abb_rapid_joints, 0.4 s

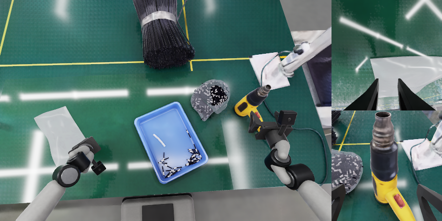R joints -28 76 -49 -97 76 -12 12, 519 -423 200, 91 -7 -40, -8 -100 0, 89. L joints -17 50 -38 -101 -83 -14 -68, 477 288 32, 33 38 -86, -58 80 13, 24. Camera 340 -22 852, 32 -6 -95, -8 -100 3
T_ROB_R: MoveAbsJ [-27.6,75.6,-49.1,-96.7,75.8,-12.2,11.9], vmax, fine, tool0;
T_ROB_R: g_MoveTo 88.7;
T_ROB_L: MoveAbsJ [-17.5,50.4,-38.4,-100.6,-82.8,-13.5,-67.9], vmax, fine, tool0;
T_ROB_L: g_MoveTo 23.9;

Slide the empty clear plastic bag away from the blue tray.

T_ROB_R: g_MoveTo 89.8;
T_ROB_L: MoveAbsJ [-23.7,42.1,-33.8,-85.2,-86.5,-22.9,-60.0], vmax, fine, tool0;
T_ROB_L: g_MoveTo 24.3;
